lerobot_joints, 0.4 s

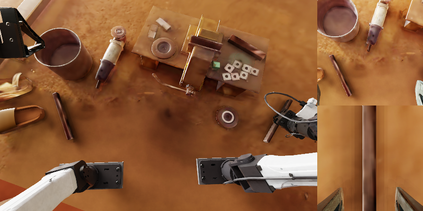R joints -65 114 40 6 -11 -23, 173 -526 27, 33 -26 -91, -64 -77 -1, 55. L joints 13 77 98 -84 7 11, 274 271 414, 47 -2 -88, 0 -100 2, 98. Camera 82 11 650, 27 -2 -96, -4 -100 1
{"right_j1.pos": -64.6, "right_j2.pos": 113.7, "right_j3.pos": 39.6, "right_j4.pos": 6.4, "right_j5.pos": -10.7, "right_j6.pos": -23.0, "right_grip.pos": 56, "left_j1.pos": 13.2, "left_j2.pos": 76.9, "left_j3.pos": 98.3, "left_j4.pos": -84.4, "left_j5.pos": 7.2, "left_j6.pos": 11.0, "left_grip.pos": 100}

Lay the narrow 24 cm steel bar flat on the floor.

{"right_j1.pos": -63.8, "right_j2.pos": 117.4, "right_j3.pos": 39.2, "right_j4.pos": 10.9, "right_j5.pos": -9.4, "right_j6.pos": -21.5, "right_grip.pos": 55, "left_j1.pos": 13.2, "left_j2.pos": 76.9, "left_j3.pos": 98.3, "left_j4.pos": -84.4, "left_j5.pos": 7.2, "left_j6.pos": 11.0, "left_grip.pos": 100}
